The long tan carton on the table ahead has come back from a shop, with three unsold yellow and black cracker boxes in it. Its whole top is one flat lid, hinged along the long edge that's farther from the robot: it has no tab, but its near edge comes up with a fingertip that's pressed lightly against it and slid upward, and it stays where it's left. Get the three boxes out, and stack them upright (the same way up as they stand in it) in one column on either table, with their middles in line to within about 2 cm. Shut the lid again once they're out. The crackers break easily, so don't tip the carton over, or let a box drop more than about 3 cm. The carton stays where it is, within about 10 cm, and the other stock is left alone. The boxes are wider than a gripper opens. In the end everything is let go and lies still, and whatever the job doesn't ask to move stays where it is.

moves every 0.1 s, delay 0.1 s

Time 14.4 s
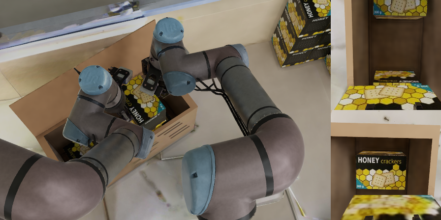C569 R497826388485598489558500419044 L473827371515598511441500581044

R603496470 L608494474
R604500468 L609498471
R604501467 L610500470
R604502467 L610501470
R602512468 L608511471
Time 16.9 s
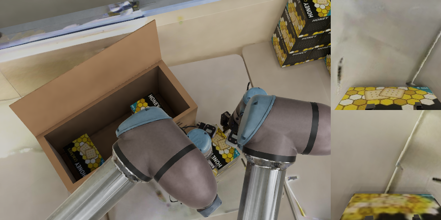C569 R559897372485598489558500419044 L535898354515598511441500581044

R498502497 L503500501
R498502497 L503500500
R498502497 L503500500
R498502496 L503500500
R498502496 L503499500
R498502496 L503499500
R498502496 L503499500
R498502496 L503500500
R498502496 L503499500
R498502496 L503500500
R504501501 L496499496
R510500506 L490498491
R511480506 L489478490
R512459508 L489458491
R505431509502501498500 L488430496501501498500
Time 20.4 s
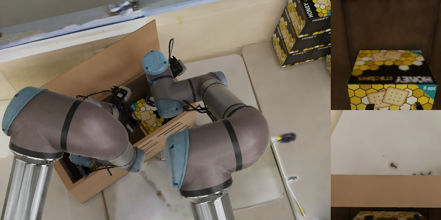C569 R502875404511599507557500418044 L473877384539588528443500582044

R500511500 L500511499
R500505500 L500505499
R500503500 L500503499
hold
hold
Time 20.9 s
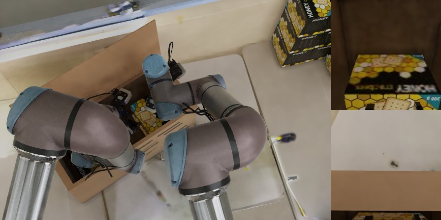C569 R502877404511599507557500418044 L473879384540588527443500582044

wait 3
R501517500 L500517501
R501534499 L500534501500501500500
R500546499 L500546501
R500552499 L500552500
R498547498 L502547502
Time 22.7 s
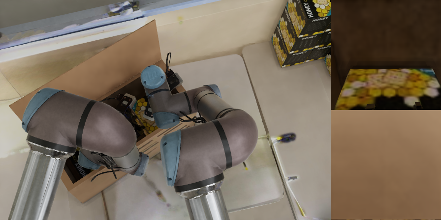C569 R500892402512599508557500418044 L475894386540588527443500582044

R497479498 L503477502
R498487498 L503485502
R498493498 L503491502
R498496498 L503494502
R498498498 L503495502
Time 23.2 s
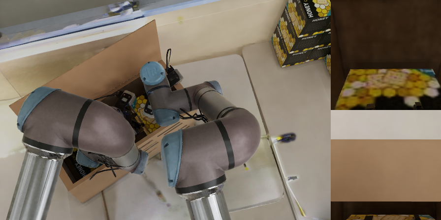C569 R500886402512599508557500418044 L475889386540588527443501582044

R498498499 L503496502
R498499499 L503496502
R497499499 L503496502
R497499499 L503496502
R497499499 L503496502
R497498499 L503496502
R498499499 L503496502
R498499499 L503496502
R498499499 L503496502
R498477499 L503475502
R498456499 L503454502
R498430499 L503428502
R498412498 L503410501
R498400498 L503397501
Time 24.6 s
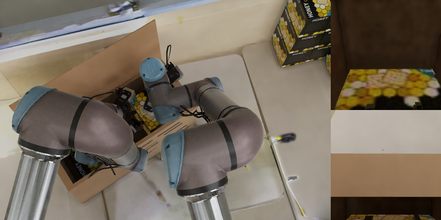C569 R500877402512599508557500418044 L476880386539588527443501582044

R498393498 L503391501
R498390497 L503387500
R498388497 L503386500
R508393492 L513390494
R518398486 L524395489
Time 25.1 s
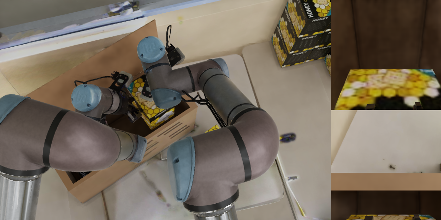C569 R500842403512599508556500417044 L476845386539588527443500582044

R542423474 L547421477
R561448464 L567445466
R577471456 L583468458
R586487452 L592484453
R591495449 L598492451501499499500
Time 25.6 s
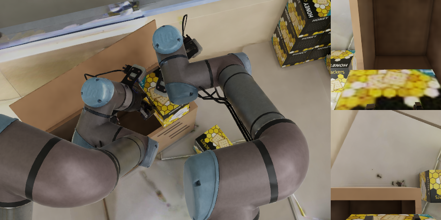C569 R516824394512599508556499417044 L492827377539588527443500582044

R594500448500498501500 L600497450
R595505448 L601502449
R595509448 L601505449
R585528453 L591525455
R575547458 L581545460
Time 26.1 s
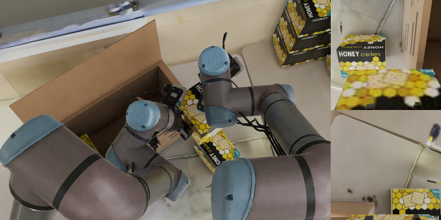C569 R543825380512599508557500418044 L519827363539588527442500582044

R555568470 L560567472
R537584480 L543582482
R522589488 L527586490
R512588492 L517585495
R505574495 L510571498
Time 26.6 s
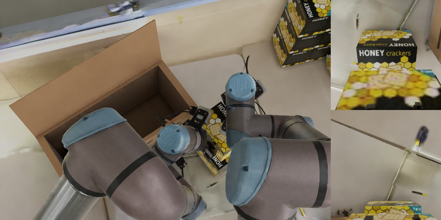C569 R559844372512599508558500418044 L535847355539588527442500582044

R502561496 L506558499
R500548497 L504544500
R499538498 L504535501
R498526498 L503523501
R498517498 L503514501
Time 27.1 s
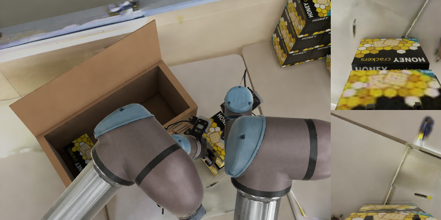C569 R560863371512599508558500418044 L536866354539588527442500582044

R498510498 L503506501
R498505498 L503502501
R498503498 L503500500
R498503497 L502500500
R498502497 L502499500
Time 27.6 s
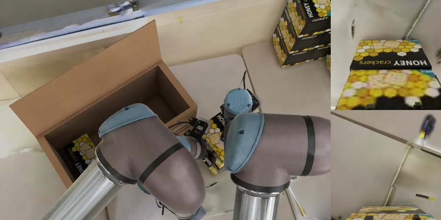C569 R560865372512599509557500418044 L537868355540588528442500582044

R498502497 L502499500
R497502497 L502499500
R497502497 L502499500
R497502497 L502499500
R497502497 L502499500
R497502497 L502499500
R497502497 L502499500
R504502502 L496499496
R510501506 L490498491
R511483507 L489480490
R512464508 L489463491
R489451505498499502500 L473449493499499503500
R467443503496499505500 L456443494497499505500
R438455499494500508500 L432453494494499509500
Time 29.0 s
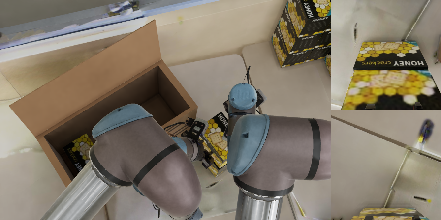C569 R561857373510599507558500419044 L532859352539588527442500582044

R415467496492500511500 L413465494492500512500
R400478495490500513500 L399476493490500513500
R392486494490500515500 L391484493489500514500
R388489494489500515500 L387488492489500515500
R386491493489500516500 L386490492488500515500
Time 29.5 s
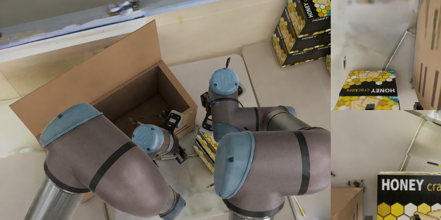C569 R534849373498600498558500419044 L504851351526594519442500581044

R385494492488500516500 L385490492488500515500
R385495492488500516500 L385490492488500515500
R385495492488500515500 L384490492488500515500
R385495493488500515500 L384490492489500515500
R385494493488500515500 L384490492489500516500
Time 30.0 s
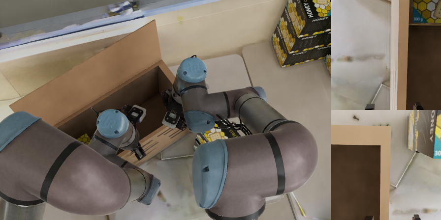C569 R499848372481597487558500419044 L469848350511599507442500581044

R385494493488500515500 L385490492489500515500
R386500492488500515500 L386496492489500515500
R387507491489500515500 L387502492489500515500
R400530491490500513500 L401526493490500513500
R412552490492500511500 L416548493492501510500
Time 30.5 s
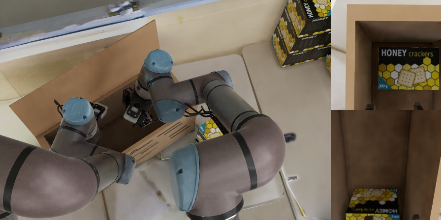C569 R465848371466591476558500419044 L435847349495600497442500581044

R434573490494500507500 L439571494494501507500
R451587490497500504500 L457586495497500504500
R467583491 L473583496
R477576493 L482576497
R486554495 L489554497
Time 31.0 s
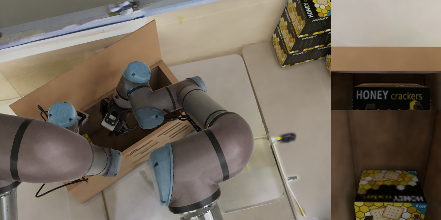C569 R449868369461588472558500419044 L420867348489599492442500582044

R492535497 L494535498
R496519498 L497519499
R498509499 L498509500
R499504499 L499504500
hold
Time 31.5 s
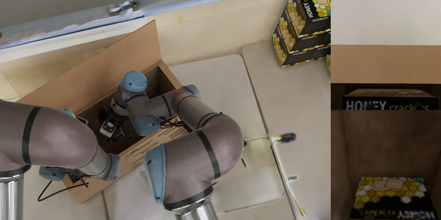C569 R446880368461588472558500419044 L418878347489599492442500581044

R500497500
R500496500
R500496500
R501496500
R501496500
R501497500
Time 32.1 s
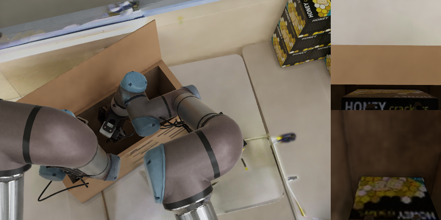C569 R446880367461588472558500419044 L418878347489599492442500581044

hold
hold
hold
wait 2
R483503487498500503500 L500487499498501502500
R467505474496500505500 L501474498496501505500
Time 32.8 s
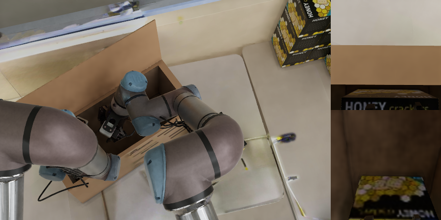C569 R446879367461588472558500419044 L418878347489599492442500581044

R457511465495500507500 L501465497495501506500
R452517460494501507500 L501460496495500507500
R463526469496501505500 L501468497496500506500
R474533478497501504500 L500478498497500504500
R485530487 L500488498
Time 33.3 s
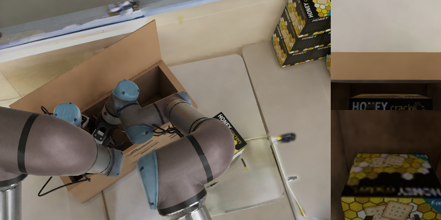C569 R435883358455584468558500418044 L418868346483598488442500582044

R492525493 L500494499
R495519496 L500497500
R497514498
R498510499
R499506499
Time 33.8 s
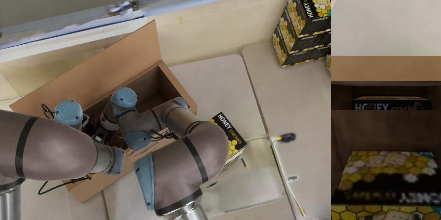C569 R433889357454583468557500418044 L418866346481597487442500582044

R499504499
R499503499
R499502499
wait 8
R500501499
R500502499
R500502499
R500502499
R501502499
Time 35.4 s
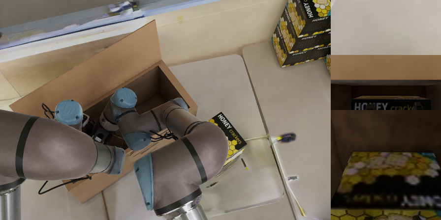C569 R432890357454583468557500418044 L418866346481597487442500582044

R501502499
R501502498
R501502498
R501502498
R501502498
R501502498
R501502498
R501502498
R501502498
R501502498
R505501501 L498516498
R508501504 L497532497
R512501506 L496544497
R515501508 L495550498
R513501507 L496539499
R510501504 L497527499
R507501502 L499515500
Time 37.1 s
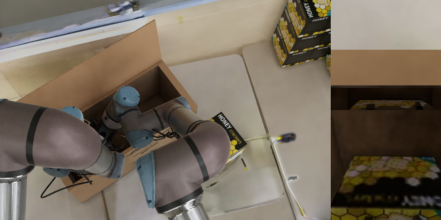C569 R435890359453582468557501418044 L417879345482597487442500582044

R505501501 L499508500
R504501500 L500504501
R504501500 L500502501
R504501500
R504501499
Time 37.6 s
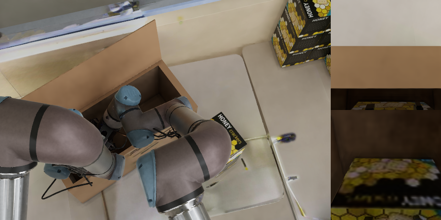C569 R435890359453582468557501418044 L417881345481597487442500582044

R503501499
R503501499
R503501499
R503501499
R503501499
R503501499
R503501499
R503501499 L499510500
R503501499 L499521499
R503501499 L498530499
R503501499 L498535498
R503501499 L499533500
R503501499 L502529501
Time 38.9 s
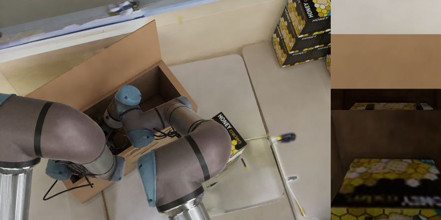C569 R435890359453582468557501418044 L416888345481597487443500582044

R506498502 L502521501
R509494504 L502513501
R519497511 L502508501
R528500518 L501504500
R525510517 L500503500
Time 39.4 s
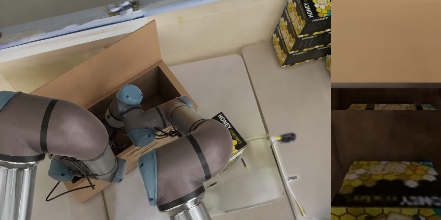C569 R437890360454583468557500418044 L417892345481597487443500582044

R519520513
R509524506
R501525499
R496518497 L502500502
R493511495 L504500503
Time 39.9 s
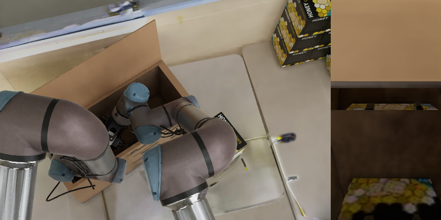C569 R442895363454583468557500418044 L417893345481597487443500582044

R494506495 L504500503
R496502497 L504500502
R498490498501499498500 L505491503501500499500
R501478500502499497500 L506481504502500497500
R506466503504499495500 L510474507504500494500
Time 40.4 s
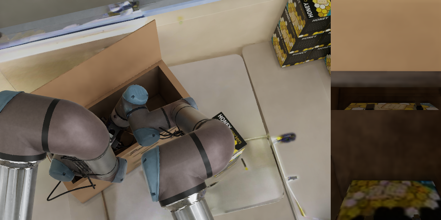C569 R441897362455583468557500418044 L417893345481597487442500582044

R509455507505500493500 L512468510506500492500
R507463505504500494500 L511474509506500493500
R505472503503500495500 L509481507505500495500
R502482501502500497500 L506488505503500497500
R500489500 L504493504
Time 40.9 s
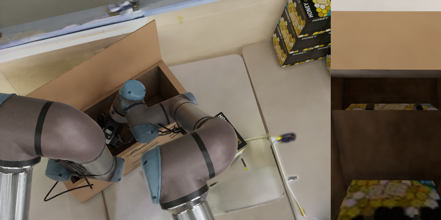C569 R444888364460587472557500418044 L420886347487599491442500582044

R498493499 L503495504
R498495499 L502496503
R497496498 L502497503
R497496498 L502497503
R497496498 L502497503
R497496498 L502497503
R497496498 L502497503
R497496498 L502497503
R497496499 L502497503
R497496499 L502497503
R497496499 L502497503
R497496499 L502497503
R499476499 L503477504
R500456500 L505457505
